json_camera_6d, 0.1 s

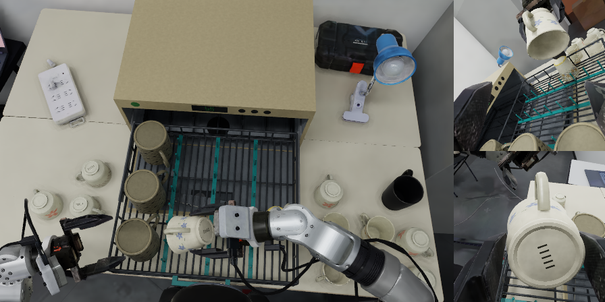R -52 141 647, -94 15 30, -4 -94 34, 59. L -199 156 654, 98 -20 6, 17 93 31, 77. Camera 958, 0 -40 -92
{"right": {"position": [-0.052, 0.141, 0.647], "rotation": [-0.333, -0.308, -0.891, -0.042, -0.939, 0.341], "gripper": 0.059}, "left": {"position": [-0.199, 0.156, 0.654], "rotation": [0.122, 0.292, -0.949, 0.173, 0.935, 0.310], "gripper": 0.077}}

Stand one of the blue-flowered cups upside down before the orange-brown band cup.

{"right": {"position": [-0.019, 0.149, 0.664], "rotation": [-0.502, -0.229, -0.834, -0.131, -0.933, 0.334], "gripper": 0.039}, "left": {"position": [-0.201, 0.155, 0.653], "rotation": [0.122, 0.298, -0.947, 0.179, 0.932, 0.316], "gripper": 0.076}}
